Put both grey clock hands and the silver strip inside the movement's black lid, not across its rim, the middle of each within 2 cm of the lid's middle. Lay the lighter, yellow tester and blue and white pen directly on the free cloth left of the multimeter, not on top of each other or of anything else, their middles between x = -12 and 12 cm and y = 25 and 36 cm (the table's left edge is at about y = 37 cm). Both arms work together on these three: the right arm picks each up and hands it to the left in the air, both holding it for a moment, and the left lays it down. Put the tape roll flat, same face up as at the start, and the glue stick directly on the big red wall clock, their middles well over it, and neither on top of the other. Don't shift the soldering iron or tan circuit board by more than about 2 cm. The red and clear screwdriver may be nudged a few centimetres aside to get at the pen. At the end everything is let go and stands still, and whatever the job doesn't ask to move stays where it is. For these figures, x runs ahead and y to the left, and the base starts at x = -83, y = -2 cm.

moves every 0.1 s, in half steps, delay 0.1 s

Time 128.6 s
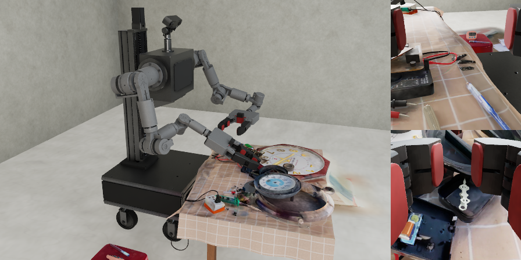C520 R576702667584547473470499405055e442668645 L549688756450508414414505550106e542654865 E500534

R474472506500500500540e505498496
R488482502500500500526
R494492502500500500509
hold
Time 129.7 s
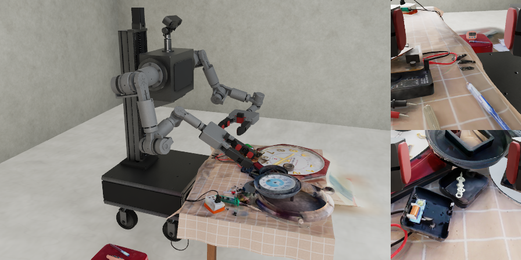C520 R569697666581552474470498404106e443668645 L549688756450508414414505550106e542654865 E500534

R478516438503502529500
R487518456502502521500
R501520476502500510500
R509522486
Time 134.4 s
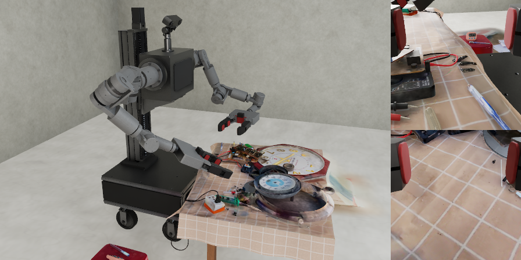C520 R533699645577552537538510408106e412590577 L549688755450508414414505551106e542653865 E500534

R506524472490492502500
R502506499
hold
hold
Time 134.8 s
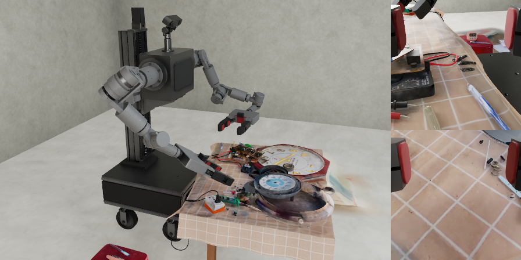C520 R533705639572557538543506410106e419586576 L549688756450508414414505550106e542653865 E500534

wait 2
R500514504502500499500
R498528507
R498526505
R497522503
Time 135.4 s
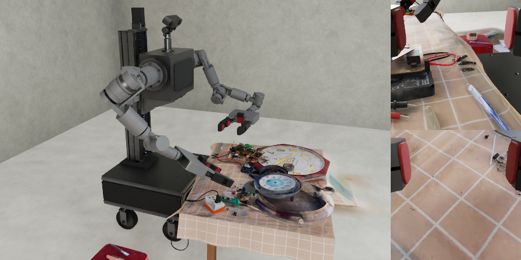C520 R533708641572557539544507410106e420589576 L549688756450508414414505550106e542653865 E500534

R499516503
R498510501
R494504502
R488502507
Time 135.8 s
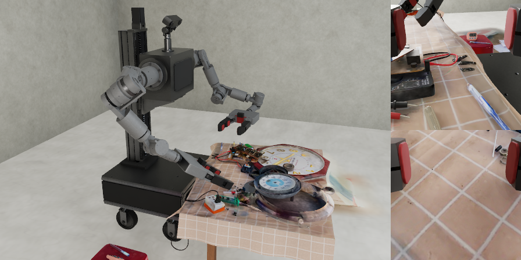C520 R533711641573556539544506410106e421591576 L549688756450508414414505550106e542653865 E500534

R482502509
R480502510
R494500511
R506500510
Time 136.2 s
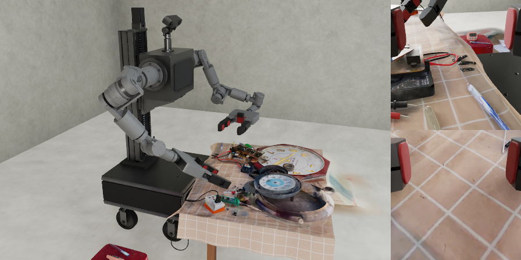C520 R530711644573556540544506410106e419592576 L549688756450508414414505550106e542653865 E500534

R512500515
R514500520
R516502524
R515502522
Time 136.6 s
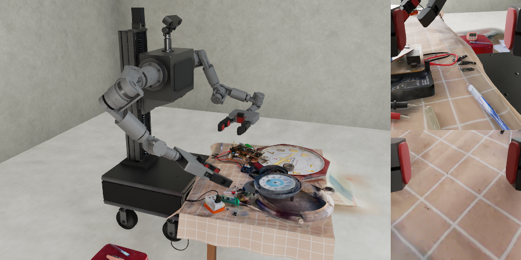C520 R533711646573556539543506410106e419594576 L549688756450508414414505550106e542653865 E500534

R507502512
hold
hold
hold
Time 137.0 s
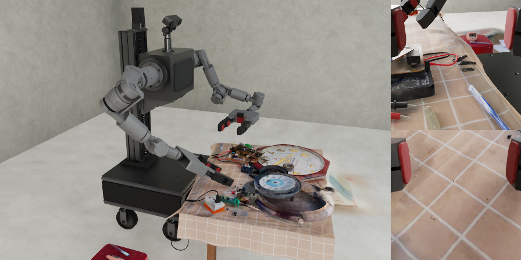C520 R534711649573556539543507410106e419596576 L549688756450508414414505550106e542653865 E500534

hold
R501484497
R498468494
R498464484
R500468472
R500482483
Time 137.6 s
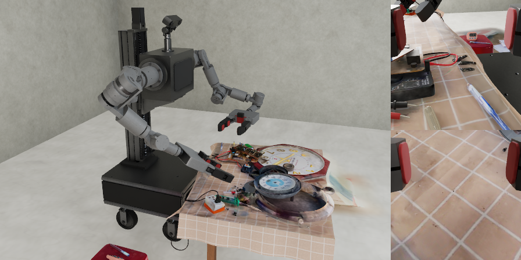C520 R534705647573556539543507410106e418591576 L549688756450508414414505550106e542653865 E500534

R502492495
hold
hold
hold
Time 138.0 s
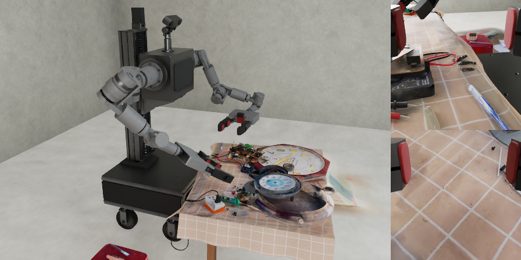C520 R534704644573556539543506410106e418588576 L549688756450508414414505550106e542653865 E500534

R499512492503502501500
R497524482
R495526482
R495526487
R498518494
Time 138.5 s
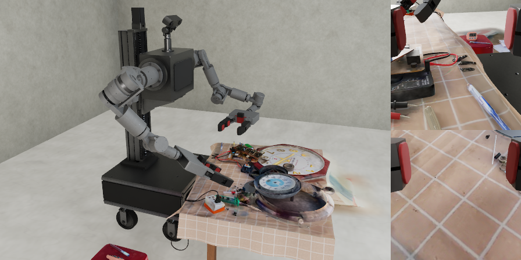C520 R533708641573556539542507410106e419589576 L549688756450508414414505550106e542653865 E500534

R500514500
R501512502
R498510501
R494504502
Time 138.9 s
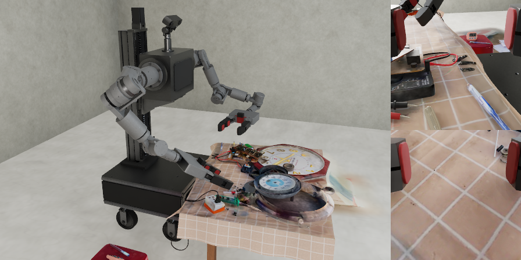C520 R533711642573556539543507410106e420592576 L549688756450508414414505550106e542653865 E500534

R491502504
R489502504
R488500507
R495500510
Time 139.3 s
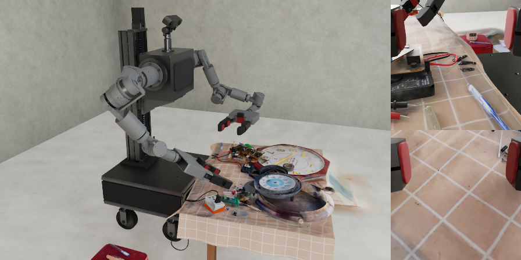C520 R532711643573555540543507410106e420592576 L549688756450508414414505550106e542653865 E500534

R502502512
R507502519
R509502524
R510500526
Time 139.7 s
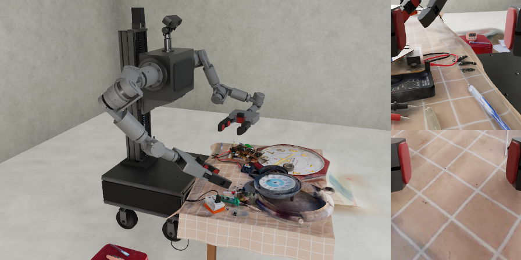C520 R531711644573556539543507410106e418594576 L549688755450508414414505551106e542653864 E500534

R509502529
R505502517
R500502506
hold
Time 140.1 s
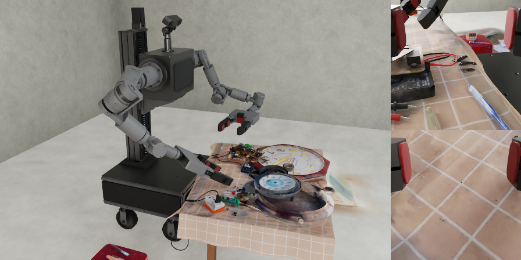C520 R533711651573555539543507410106e418598576 L549688755450508414414505551106e542653864 E500534

hold
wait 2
R499486498
R499470498
R499470481
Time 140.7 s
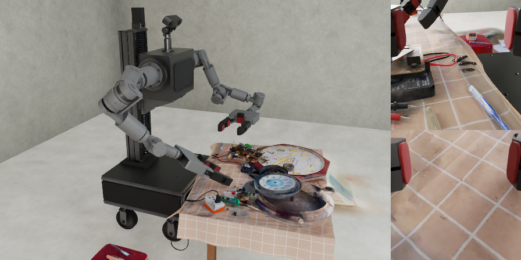C520 R533710650573556539542508410106e418596576 L549688755450508414414505551106e542653865 E500534

R501474463
R501478459
R502480463
R503488480
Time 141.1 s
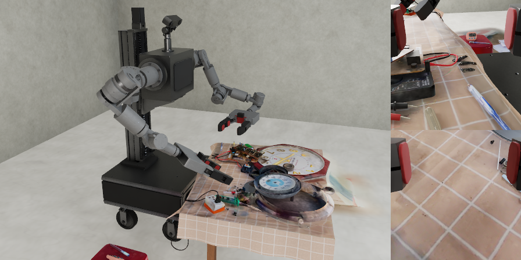C520 R533705643573557538541508409106e417588576 L549688755450508414414505550106e542653865 E500534

R502494495
hold
hold
hold
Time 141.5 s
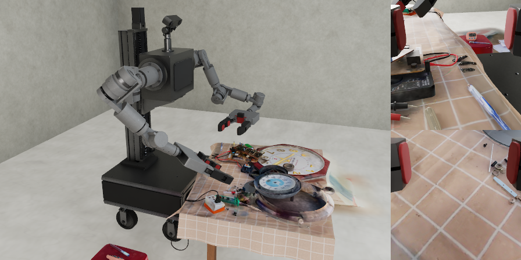C520 R533703641573556538542507409106e418585576 L549688755450508414414505550106e542653865 E500534

hold
R506498493502508488500
R511496485503514480500
R517492472503522469500
R515498466505530464500
R517494467502542478500
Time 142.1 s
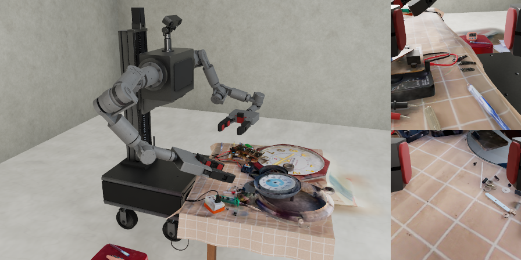C520 R536701639586540531533502406106e413600577 L549688756450508414414505550106e542653865 E500534

R504508483503548497500
R506508487503550503500
R503512486502552506500
R503510486501552504500
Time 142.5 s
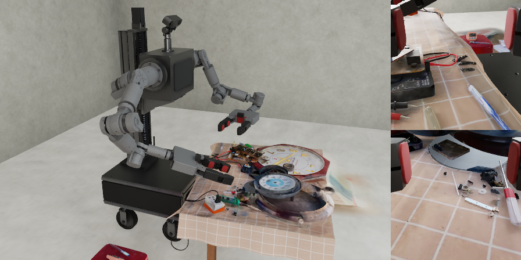C520 R539701635594535500499501400106e416624584 L549688755450508414414505550106e542653865 E500534

R503510490501552504500
R503508492501550504500e554636623
R506506493503548503500e562614637
R505504496503536501500
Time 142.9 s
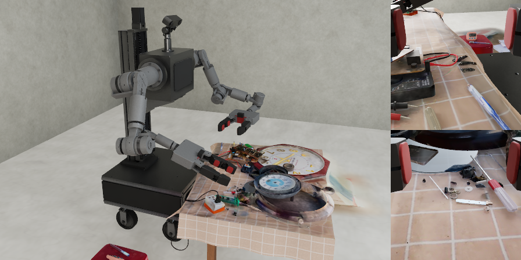C520 R540701633587537466463501407106e424653605 L549688755450508414414505550106e542653865 E500534

R504500499503526501500
R502500499501514502500
hold
hold
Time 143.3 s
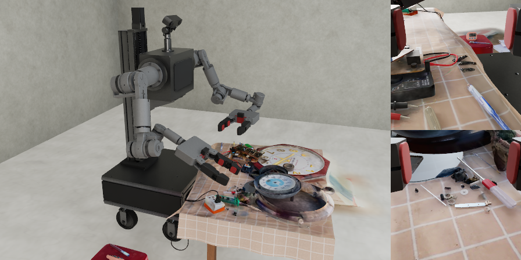C520 R542701632580537453448503415106e431663621 L549688755450508414414505550106e542653865 E500534

hold
hold
R503506497500500500460
R506512493501500502460
R505516492499500503460
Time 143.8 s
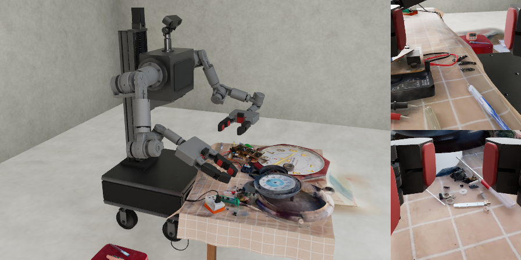C520 R542702632580537452448502415056e431663621 L549688755450508414414505550106e542653865 E500534

R505514492499500503460
R505514492501502502486
R505514492500502500487
R506516493499500503500
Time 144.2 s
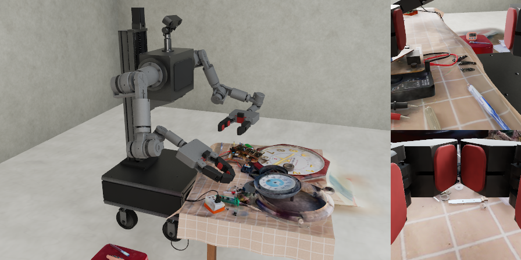C520 R542705630578539452447500415002e431662620 L549688755450508414414505550106e542653865 E500534

R506514493
R506514493
R505514492
R504518494501502502500
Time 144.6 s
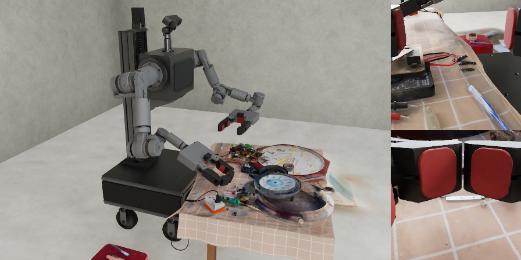C520 R544709629578540452448499415001e431662619 L549688755450508414414505550106e542653865 E500534

R503522497e509500501
R500526500
R500526500
R503520501
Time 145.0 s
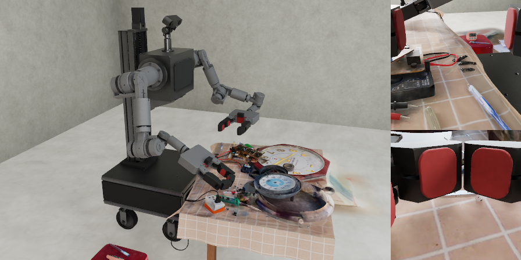C520 R544713626577540450446499416001e432662619 L549688755450508414414505550106e542653865 E500534

R501514502
R500508511
R502504523
R500504528
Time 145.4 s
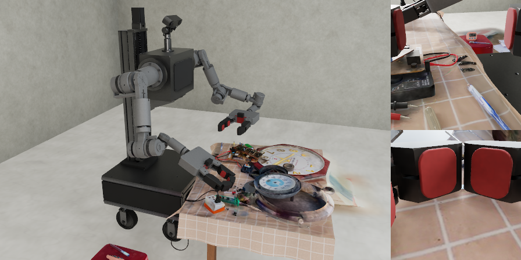C520 R545715627577539450446498416001e432663621 L549688755450508414414505550106e542653865 E500534

R498504529
R496504534500498500500
R492502540
R490502540500498500500
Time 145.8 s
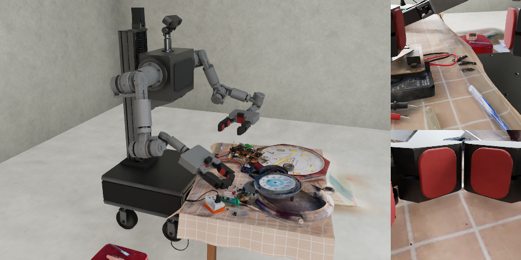C520 R544715634578539450446500416001e433665626 L549688755450508414414505550106e542653865 E500534

R492502540
R491504538499498498500
R492504540
R490502540
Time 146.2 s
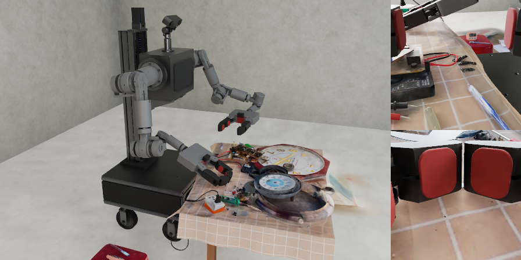C520 R543715642579538451447499415001e432667632 L549688755450508414414505550106e542653865 E500534

R490502540
R490504540500498500500
R490504540
R492502540
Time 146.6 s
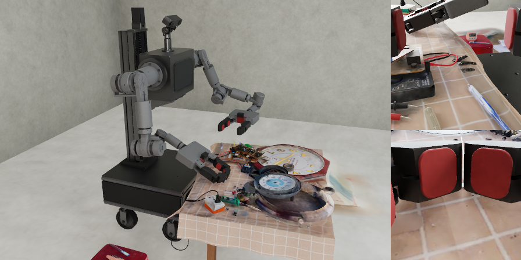C520 R541715649579537451448499415001e432668638 L549688755450508414414505550106e542653865 E500534

R492502540499498498500
R490502540
R490502540
R494492524e508500514
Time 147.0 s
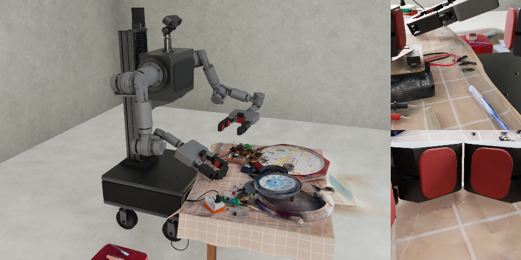C520 R539714658580536452449500414001e431669646 L549688755450508414414505550106e542653865 E500534

R498480507e512498497
R500478500
R499474498
R497480499500488496540
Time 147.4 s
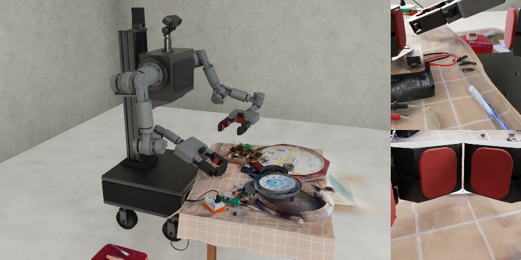C520 R539712661580537453450500414001e433669648 L549688755450508414414505550106e542653865 E500534

R497488499500478494540
R496486495498468490540
R494482491499460486540
R493480492499454486540
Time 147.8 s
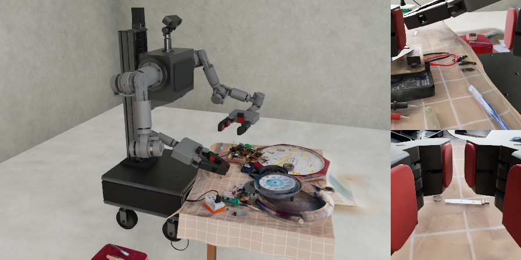C520 R538708662588533466463502407036e431667633 L549688755450508414414505550106e542653865 E500534

R493480494499454486533
R492482490499454486535
R495480487499454486509
R494482491498454484500
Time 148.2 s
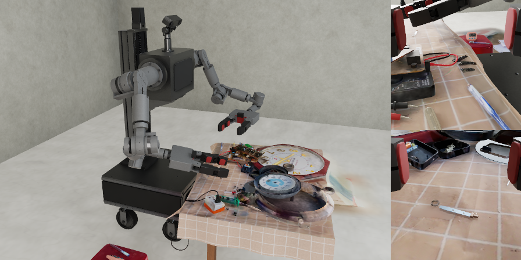C520 R536704660598521502501505400106e431648600 L549688755450508414414505550106e542653865 E500534

R493482494498454484500
R492484497499454486500
R498484494498454484500
R491486495500454489500
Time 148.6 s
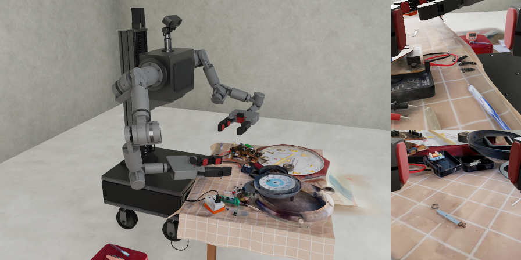C520 R535701659595511531530503405106e435632587 L549688755450508414414505550106e542653865 E500534

R486484497502452495500
R484494493501452497500
R485500495500452496500
R488498498500462496500
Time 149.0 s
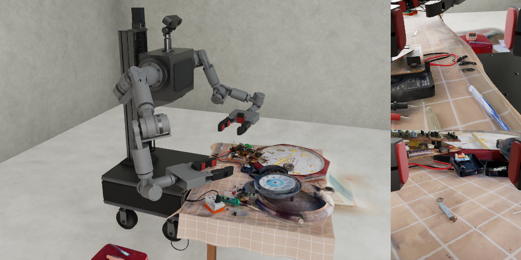C520 R532700655576507564564500423106e445625586 L549688755450508414414505550106e542653865 E500534

R490498502501472497500
R493500503502486499500
R497500503
hold
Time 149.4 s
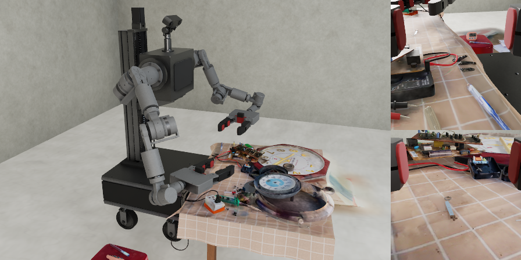C520 R531700655565505576576499435106e451630590 L549688756450508414414505550106e542653865 E500534

hold
hold
R500524511501506502500
R498548522501512502500
R498552522501512502500
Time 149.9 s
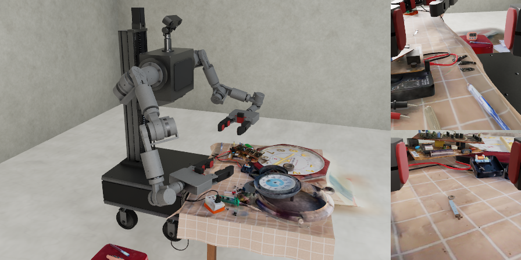C520 R530703657566505575575501434106e450632592 L549688756450508414414505550106e542653865 E500534

R498546518501512502500
R498536511500506500500
R499528503
R499514503
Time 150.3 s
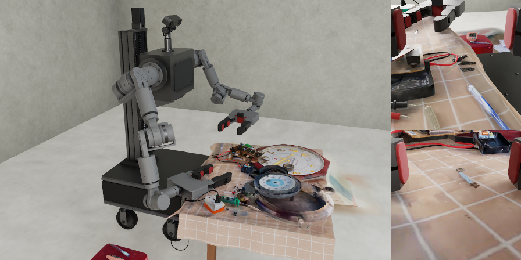C520 R530713661571506571571501429106e448640596 L549688756450508414414505550106e542653865 E500534

R503504501
R500506500
R498506501
R500504500500500500460
